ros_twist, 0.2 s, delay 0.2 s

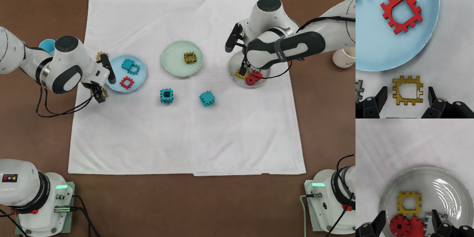R 499 -249 59, 0 0 -100, 90 -44 0, 75. L 408 371 17, 0 0 -100, -93 -37 0, 69. Camera -86 26 1031, 34 1 -94, -1 -100 -2

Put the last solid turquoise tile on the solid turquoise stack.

right_twist: {linear: {x: 0.000, y: 0.000, z: 0.000}, angular: {x: 0.00, y: 0.00, z: 0.00}}
right_gripper: {position: 0.075}
left_twist: {linear: {x: 0.034, y: -0.027, z: 0.077}, angular: {x: -0.03, y: 0.00, z: 0.16}}
left_gripper: {position: 0.075}
